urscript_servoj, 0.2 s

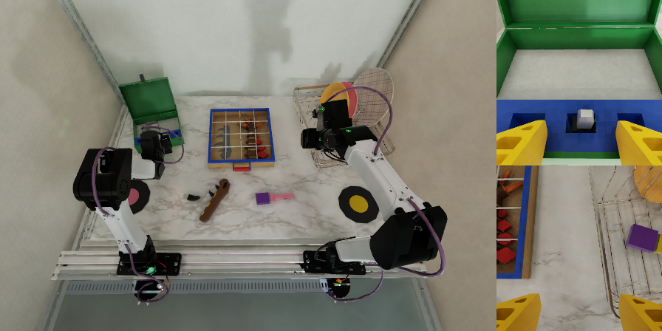R joints 13 80 70 -43 4 8, 364 -245 212, 60 4 -80, 4 -100 -2, 53. L joints 2 110 43 42 -14 -6, 474 348 68, 88 24 -42, 27 -96 -1, 47. Camera -116 -2 854, 51 -2 -86, -1 -100 2
servoj([0.2340, 1.3971, 1.2252, -0.7541, 0.0697, 0.1390]) # right
rq_move(108) # right
servoj([0.0276, 1.9246, 0.7550, 0.7253, -0.2439, -0.0963]) # left
rq_move(126) # left

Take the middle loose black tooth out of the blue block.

rq_move(110) # right
servoj([0.0386, 1.9904, 0.7914, 0.8426, -0.2174, -0.0891]) # left
rq_move(124) # left
